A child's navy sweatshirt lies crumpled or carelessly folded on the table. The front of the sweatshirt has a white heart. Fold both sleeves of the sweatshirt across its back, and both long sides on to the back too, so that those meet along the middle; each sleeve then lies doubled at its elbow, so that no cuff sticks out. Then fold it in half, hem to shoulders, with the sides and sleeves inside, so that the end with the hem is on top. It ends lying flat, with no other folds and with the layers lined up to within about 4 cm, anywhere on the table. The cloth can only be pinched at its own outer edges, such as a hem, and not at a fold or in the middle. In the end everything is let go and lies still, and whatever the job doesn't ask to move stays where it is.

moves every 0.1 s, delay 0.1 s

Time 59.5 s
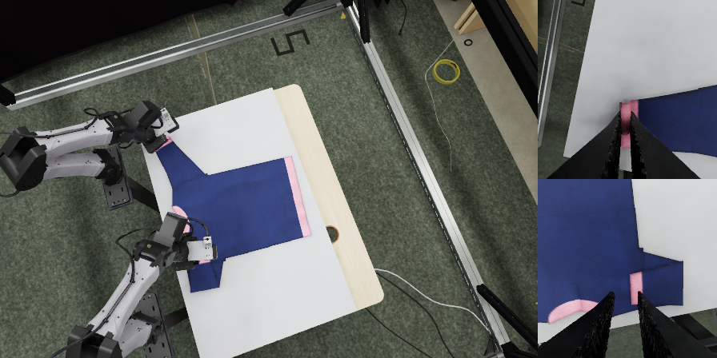C576 R448793259532594505513501401032 L416806355528594518553500415012

R506529493
R507531492
R506528495
R505523498
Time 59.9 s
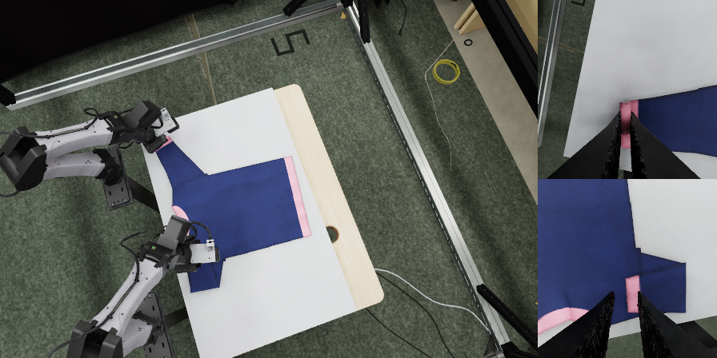C576 R449798257533594504512500401032 L416806355528594518553500415012

R503521499
R503520498
R502521496
R501519496
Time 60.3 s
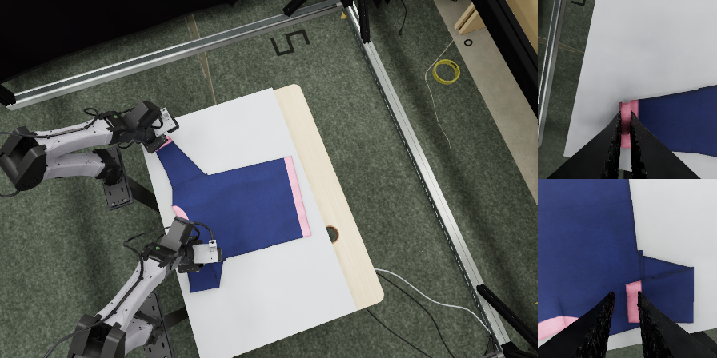C576 R450802257533594505513501401032 L416806355528594518553500415012

R500518496
R500517497
R499516496
R499515495
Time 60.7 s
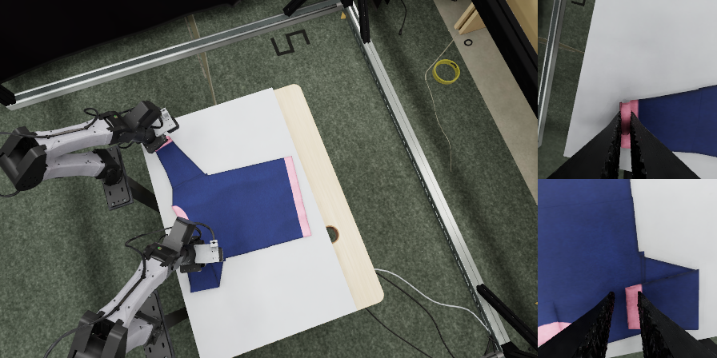C576 R451804257534594505513501401032 L416806355528594518553500415012

R499513495
R498513495499498502500
R498513494498498502492
R498513494498499503492
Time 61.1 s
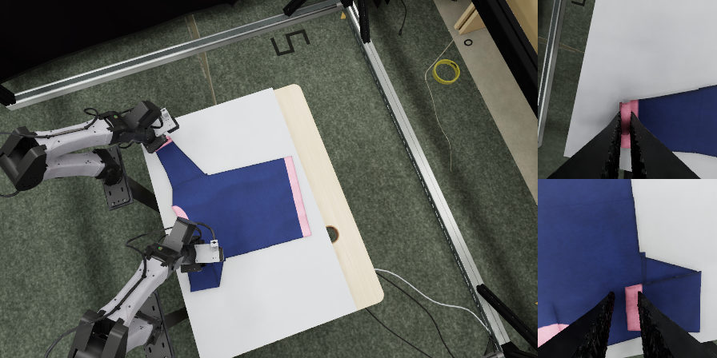C576 R451804257534594506513501401031 L416806355528594518553500415012

R498510496499499503495
R498506499
R496506497
R495505497
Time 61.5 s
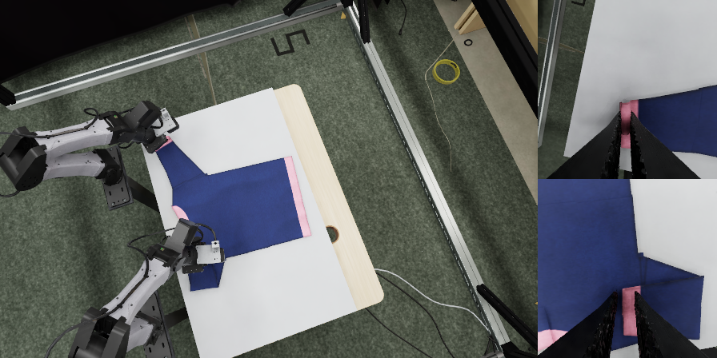C576 R452806257534594505514501401025 L416806355528594518553500415012

R496505497499500502476
R495505496499500502476
R494506496498500503489
R494505495498500503490
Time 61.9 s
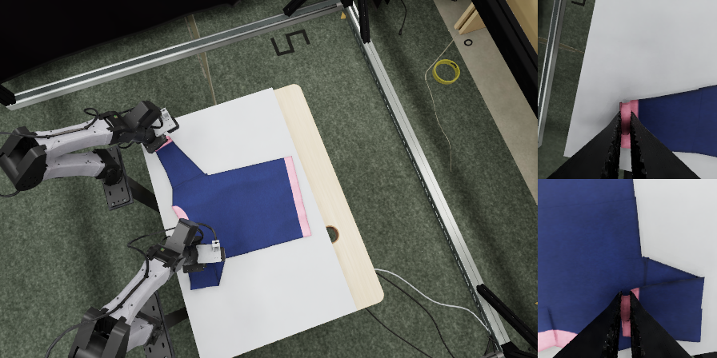C576 R452806258535594507514502401012 L416806355528594518553500415012

R495505495498500503490
R495505494498500502490
R495504495498500502490
R495504495498500502490
R495504495498500502490
R495504495498500502490
R495504494498500502490
R495504494498500502490
R495504495498500502490
R495504495498500502490
R495504495498500502490
R495504495498500502490
R495504494498500502490
R495504494498501502490
R496497493498500502490
R497489492498500502490
R499470489498499502490
R502452487498499502490
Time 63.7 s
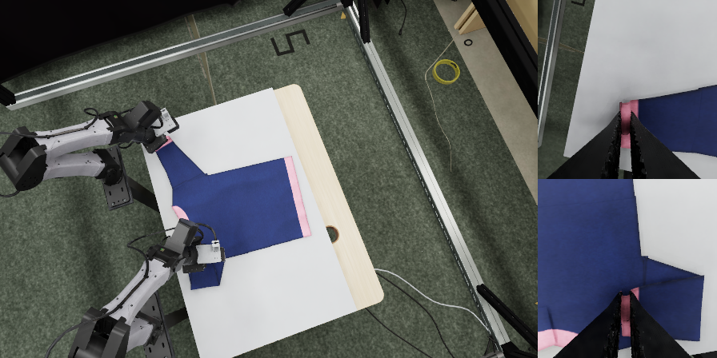C576 R452806257533594507515502401011 L416806355528594518553500415012

R506432492499498500490
R509420500501496498490
R506421504500495498490
R503425505499495499490
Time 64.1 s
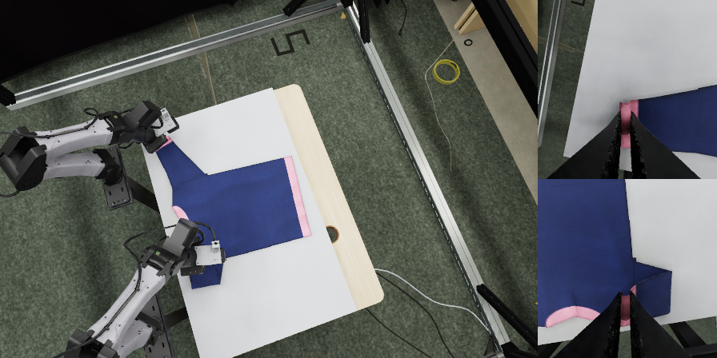C576 R454789256532595507516502401011 L416806355528594518553500415012

R498437516498495500490
R495447527498494500490
R492470534497495500490
R490485537497496500490
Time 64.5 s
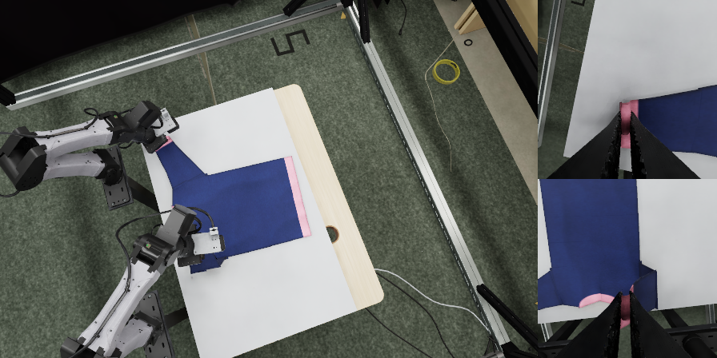C576 R455772264531595510522503402011 L416806355528594518553500415012

R492491533
R495496534501500498490
R496500536503501497490
R497503537504501496490
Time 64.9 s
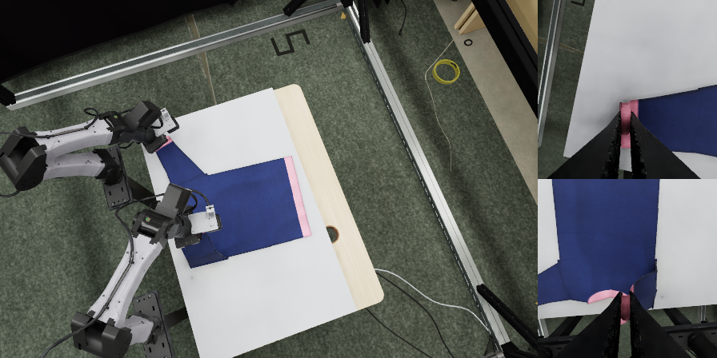C576 R451774274528596506527498404011 L416806355528594518553500415012

R499509539505501496490
R501513540506501495490
R502513538507502495490
R503513535508502494490
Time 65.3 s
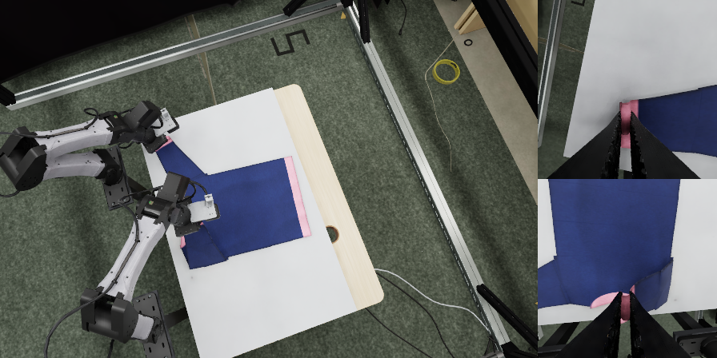C576 R448783282526597503529495404011 L416806355528594518553500415012

R504510530508502494490
R504508525508502494490
R504508519506502495490
R504507515505502495490
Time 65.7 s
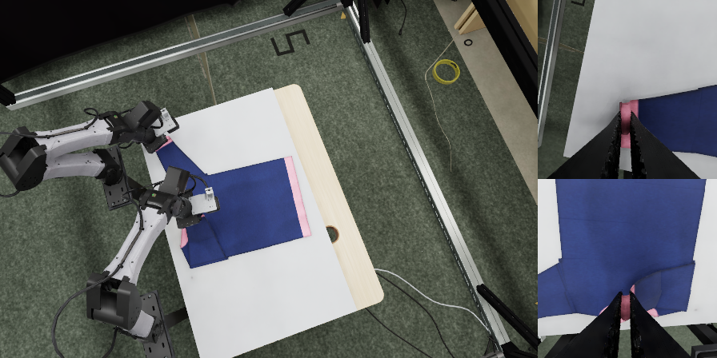C576 R447790288527596506529498404011 L416806355528594518553500415012

R504504514504502495490
R504502512504502495490
R503501512504502495490
R504501510503502495490
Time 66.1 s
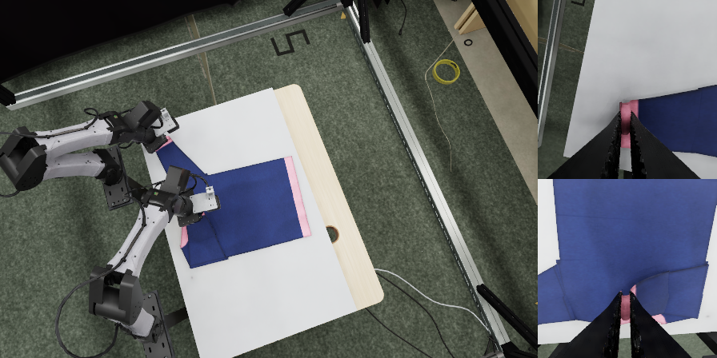C576 R447794290527596507529498404011 L416806355528594518553500415012

R504501510503502495490
R504502510503502495490
R504499509503502495490
R504496508503502495530
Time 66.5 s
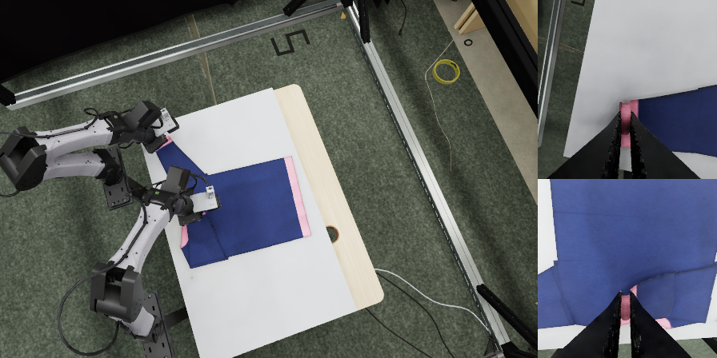C576 R447797291527596507528499404011 L416806355528594518553500415012

R504494507503502495530
R504493506502502495522
R504493505502502496500
R504493505502501496500
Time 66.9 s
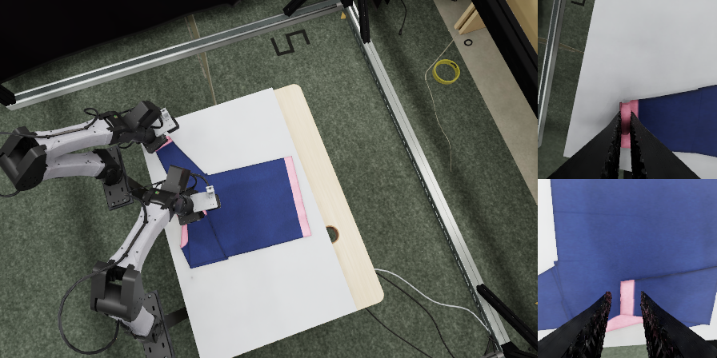C576 R447797292527596507528499404040 L416806355528594518553500415012

R504493505502501496500
R504493505502501497500
R503494505502501498500
R502495505
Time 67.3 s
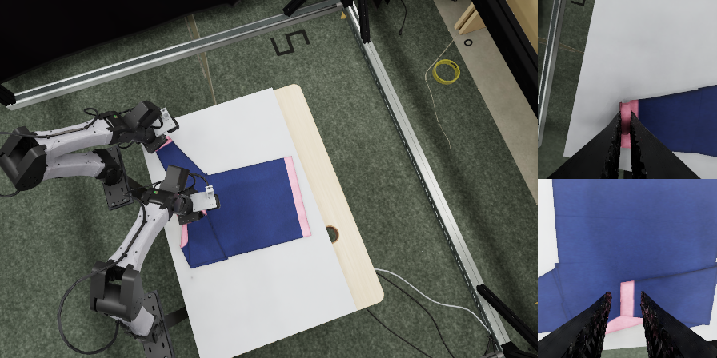C576 R447797292530595507527499404040 L416806355528594518553500415012

R502495505
R501496504
R500497503
hold
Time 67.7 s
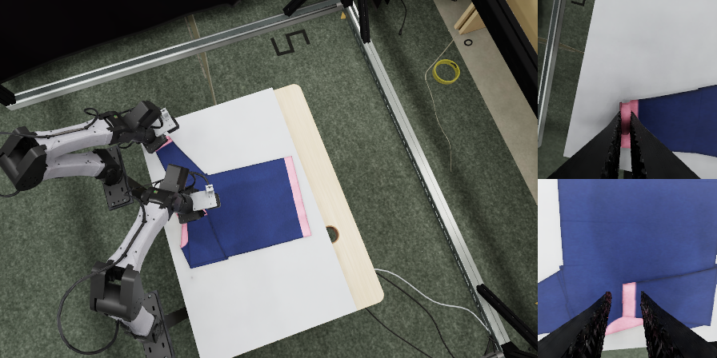C576 R448796293531595508527500404040 L416806355528594518553500415012

hold
hold
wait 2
R500492499 L501492499
R500485498 L501484498501501500490
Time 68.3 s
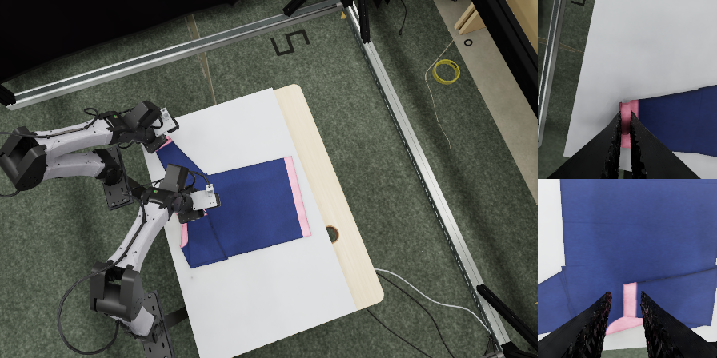C576 R448795293531595509527500404040 L416806355528594518553500415012

R504472488 L502463496501503501490
R507462475 L505442495503504501490
R509461461 L512432496506504499490
R512463455 L512434495508503498490
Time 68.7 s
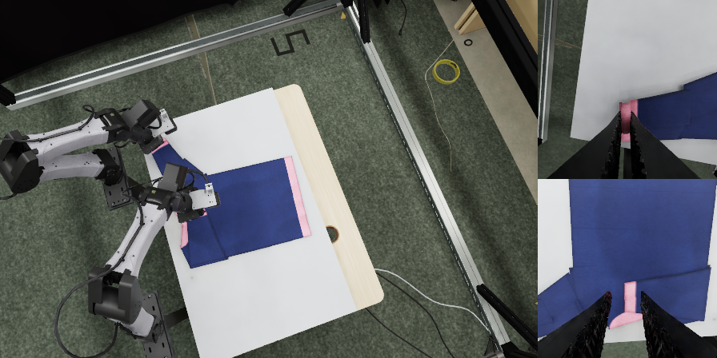C576 R449789293531594510526502404040 L416798351525596514549500413012

R512473450 L506444491508501501490
R506489457495497502500 L502460495506498501490
R504496457494495503490 L505458494507497500490
R503497456495493503490 L508455492508497499490
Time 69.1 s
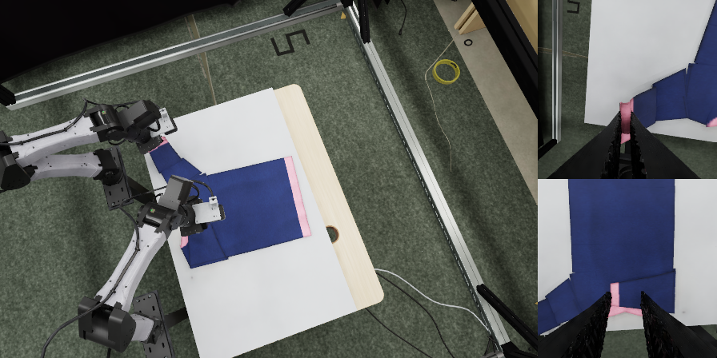C576 R454779283534593513525504403038 L418785347523596516543504410012

R505494451496493504495 L514447488509499498490
R503493462497493503500 L511457495508496497490
R501496465498489504500 L510461492507495497490
R499503462497485505500 L510463487506495497490
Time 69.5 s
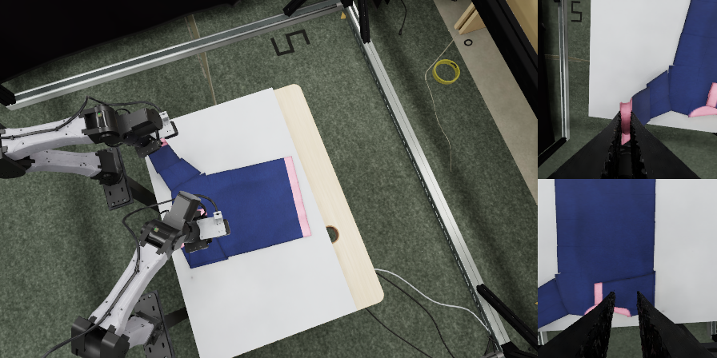C576 R458776272534593512527503404031 L421775341522596519539509408012

R500506456498483506500 L516456480505497496490
R499502467499485505500 L514462489505495494490
R498502471500483505500 L514466487504494494490
R497505470500480505500 L514468481504495495490
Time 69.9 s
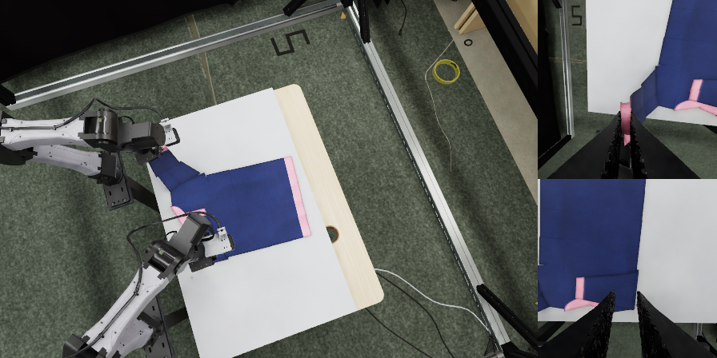C576 R461776260530594513536502407031 L424767333521596520536511408012

R498508463500478506500 L520464473503497494490
R497505473501482504500 L517469483503495493490
R496504476502480504500 L516475483503494493490
R495506474502478505500 L517478478503495493490
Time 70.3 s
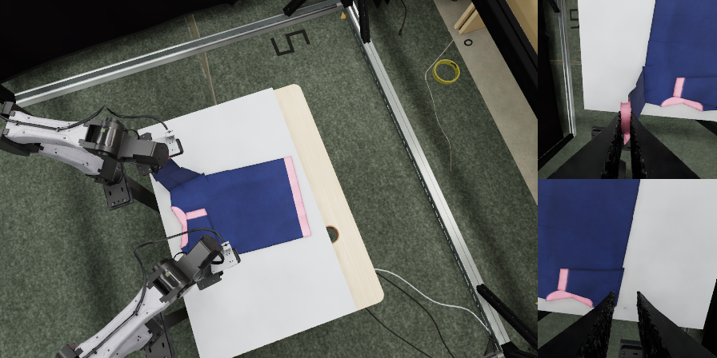C576 R465776249526595516547501412031 L428761324520596521534513407012

R496507467502477506500 L523477467502497493490
R494505476502481505500 L521479477502496492490
R491505478503478506500 L521483478503495492490
R491506475503477506500 L520487475504496493490
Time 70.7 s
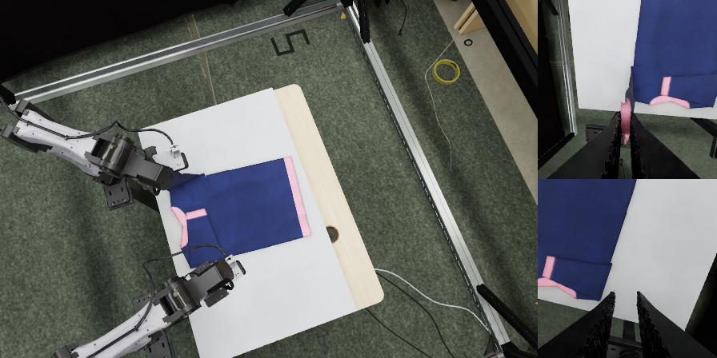C576 R468776240522596519558503419031 L432759315519596522532515406012

R493506467503476506500 L525489466505498493490
R489506478503480505500 L521489476504497492490
R488505481504478506500 L521493478505497492490
R489505480505477506500 L522497476507497493490
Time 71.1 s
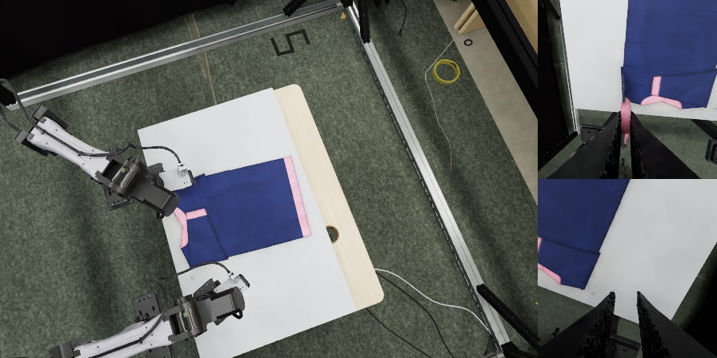C576 R471777229517596521569504427031 L436761305518595526529520406012

R493505472505477506500 L526501468508499494490
R493503482505480505500 L522500476507499494490
R495500486506479504500 L521502479507499493490
R496498485507478504500 L522504478508499493490
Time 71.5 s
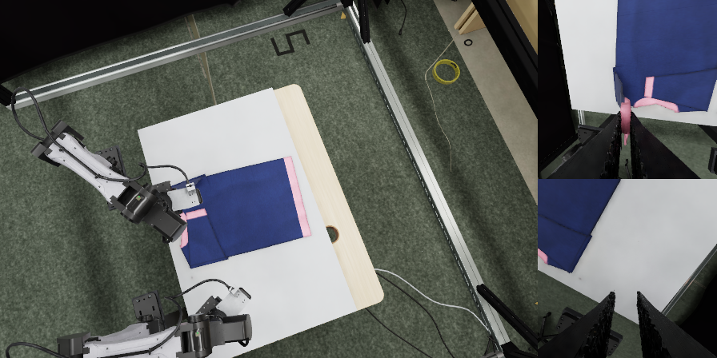C576 R472779219509597522578507438031 L440766296515593533526528408012

R498498479507478504500 L525510471510501494490
R495499487507482504500 L521507477508500494490
R492498495507484503500 L519510481507500493490
R491497499508487503500 L520512481506500492490
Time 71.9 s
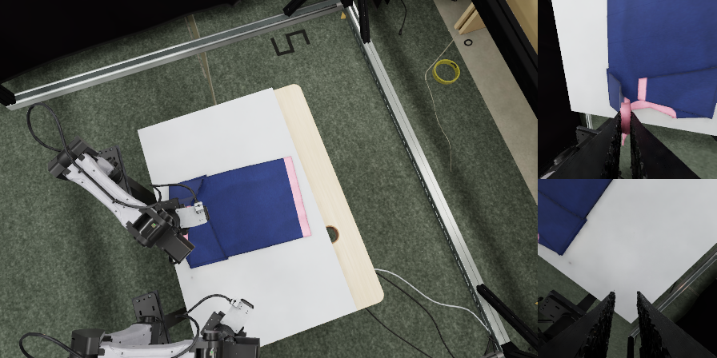C576 R475779211504597523586509449031 L443774289513590541523538410012

R492497498508488504500 L524519476506502492490
R493498500507492504500 L523515478504502492490
R491498505507493503500 L523515479501502490490
R490497508507495503500 L523511481498501489490
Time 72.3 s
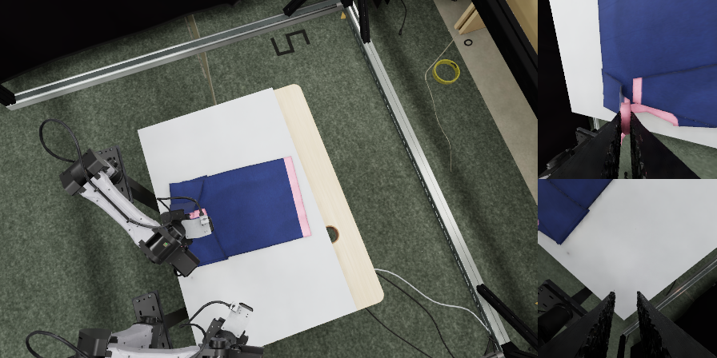C576 R476779208501597524590510457031 L444782285511587548519546413012

R490497508507497503500 L523513481498501489490
R491497508507498503500 L520515482499501490490
R491497509507499503500 L518513484499501491490
R492497508506499503500 L517509486499501491490
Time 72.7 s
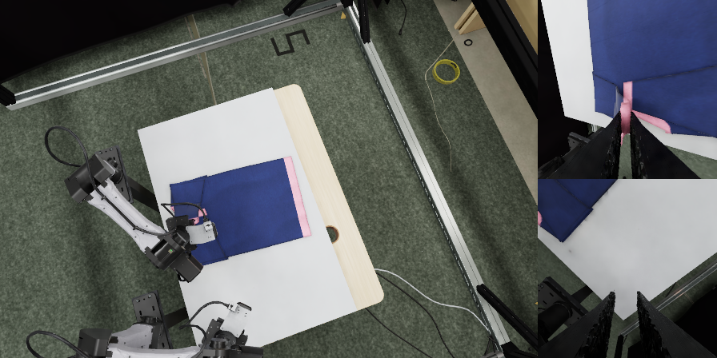C576 R475779208499597525591511460031 L447788282513587548518546413012

R494498506504500502500 L515508488498501491490
R497499503 L514510488498500492490
L513511487497500493490
L513513485497500493490
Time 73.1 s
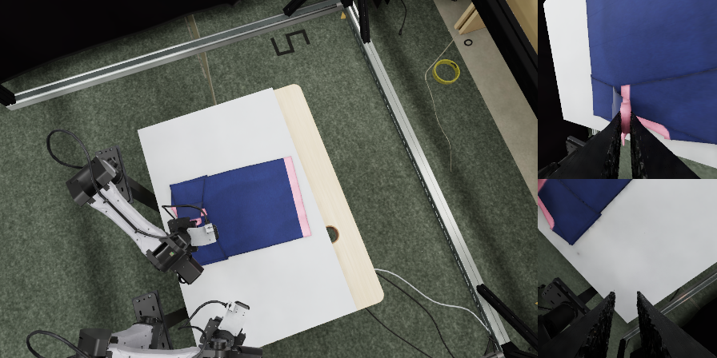C576 R474779210497596529591515461031 L448789281516585550518547414012

L512515484496500494490
L511515483495500494490
L510513483494499495529
L510512483494499495529
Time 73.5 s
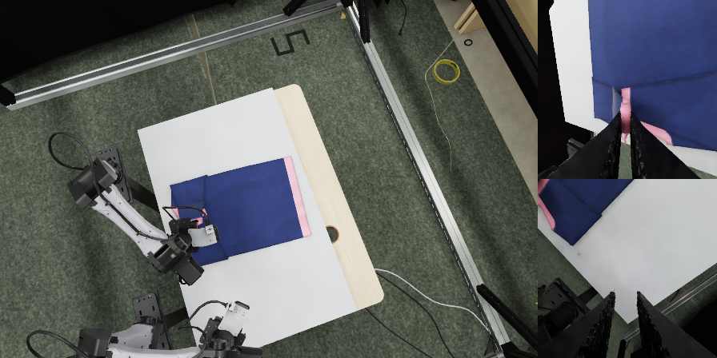C576 R474779210497595530591515461031 L449790282518584551518549414015

L510510484494499495522
L508505488496499496500
L507502490497499495500
L506501492498500496500
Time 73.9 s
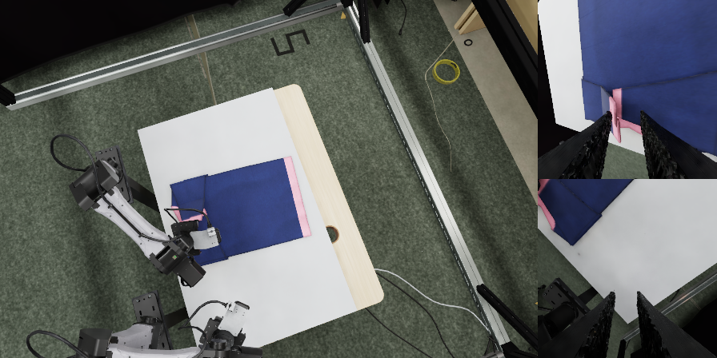C576 R474779210497595530591515461031 L450793279519586548519545413039

L505499494498500497500
L504498497
L504498499
L503497500
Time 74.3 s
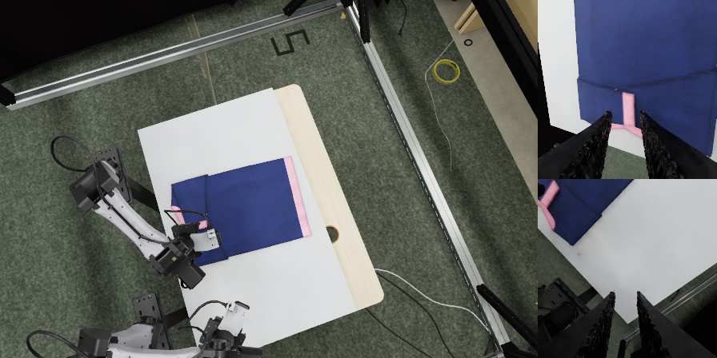C576 R474779210497595530591515461031 L450794277520586547520543412039

L502497500
L502497500
L502497500
L502498500
L502498501
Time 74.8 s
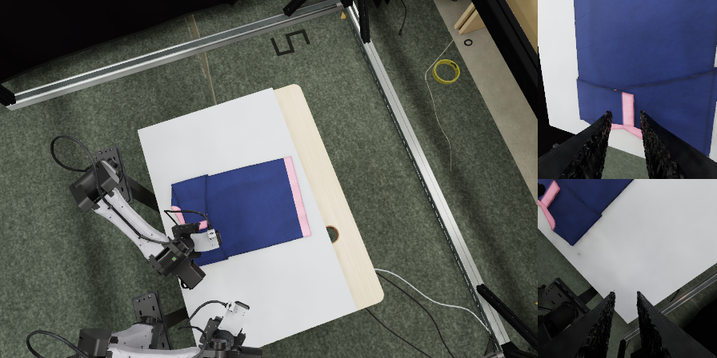C576 R474779210497595530591515461031 L451794277521586546520543412039

hold
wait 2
L499493498
L497487494
L495479498499500500493
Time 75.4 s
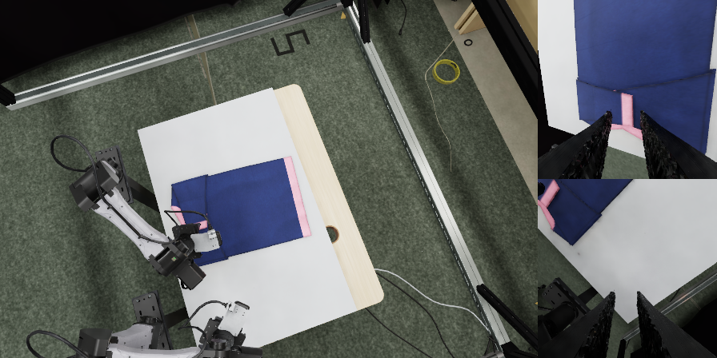C576 R474779210497596529591515461031 L452793276522586545521541411039

L491476506499500501493
R497501506502499499500 L491482524496499503495
R495502512503498498500 L495484538492499502500
R493502515504498498500 L497488541491500502500
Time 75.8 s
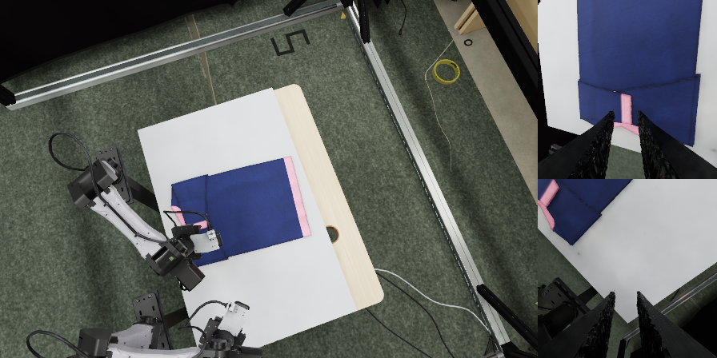C576 R473779210497596529591515461031 L452789277522587544522539411033

R489503527508497496500 L503496540488500501500
R487504537511496495500 L506502533486503500500
R484505544513496494500 L505506531486504500500
R486504547515496493500 L507504531485504499500
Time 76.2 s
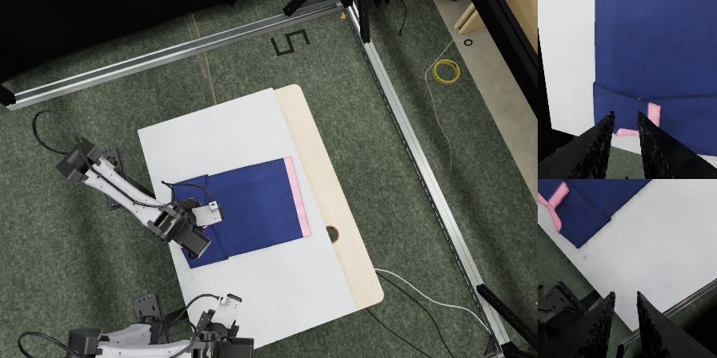C576 R469781216498594533593514465031 L453787293519590538526533409033

R487504548516497493500 L510503529484505497500
R488503549516497493500 L510503528484506497500
R493501538513498495500 L508502516487506497500
R494500538514499495500 L509502515487507497500
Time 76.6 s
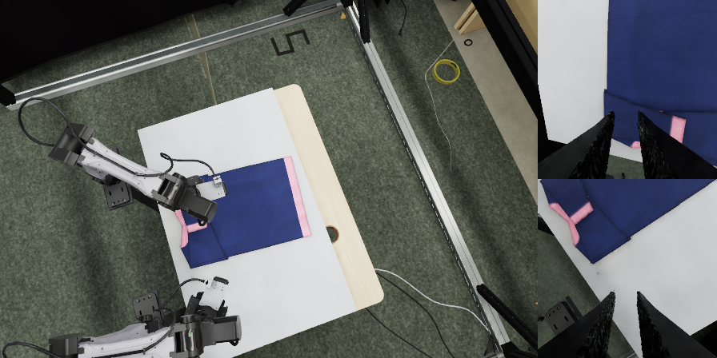C576 R462783229501591542595512472031 L454789307518594529528523407033

R493501541515498494500 L509503517486506497500
R487503548516496494500 L509503525485506497500
R493499538514498494500 L508500519487505496500
R495498539514499494500 L509503511488507495500
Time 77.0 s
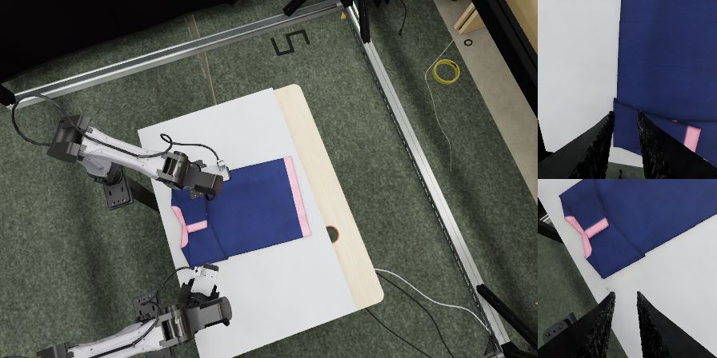C576 R457786240502586551597510478031 L456790317517596521530515406033

R494498542515499494500 L509507506489507495500
R488500549516497493500 L510511510489506495500
R495497538514498494500 L509508508490505495500
R498495539515499494500 L508509501492506496500
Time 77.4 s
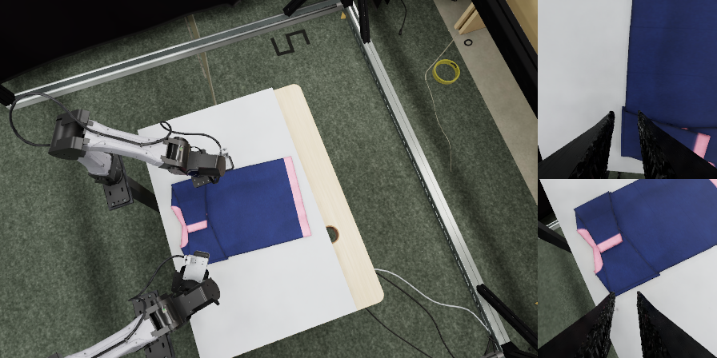C576 R451788251503581559598509483031 L458792324519597514529508405033

R498495542515500493500 L507511494494506496500
R491498548516497492500 L507514493494506497500
R497495538514499492500 L505513494495505498500
R505494536513502492500 L504511493495504498500
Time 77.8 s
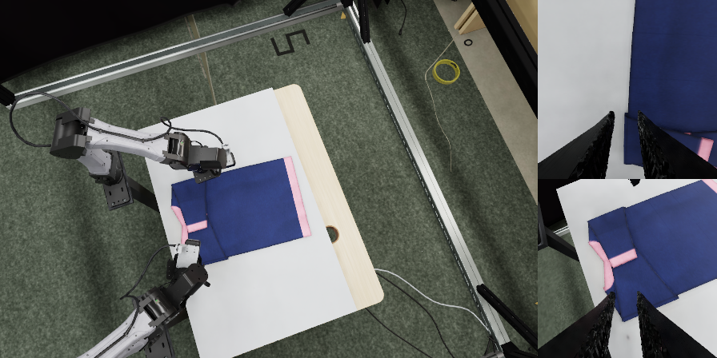C576 R446791261501575566599508489031 L460794325521597511528505404033

R508495535512502492500 L502508494496503498500
R505500534510501493500 L501507494496503498500
R504500530510501494500 L501506494496503499500
R506496527510501494500 L501506494496503499500
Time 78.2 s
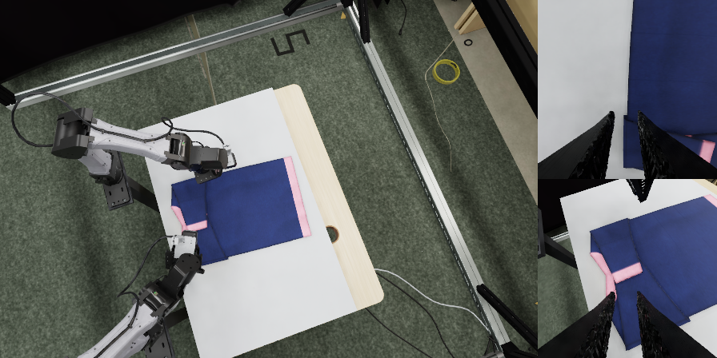C576 R445793269503571570599505490031 L460795325521597510527504404033

R506494523509501494500 L501504495496503499500
R507494520508501495500 L501503496497502499500
R506496517507501495500 L501501498
R505499516506501496500
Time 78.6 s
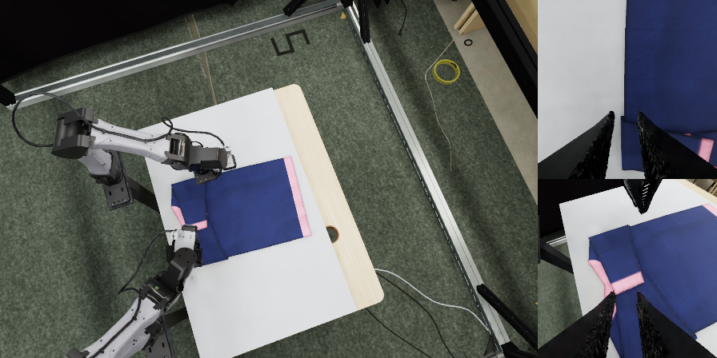C576 R445794274505568573599503490031 L460796323522597507525501403033

R504500515505500496500
R504500515505500496500
R504498513505500496500
R503496511505500497500
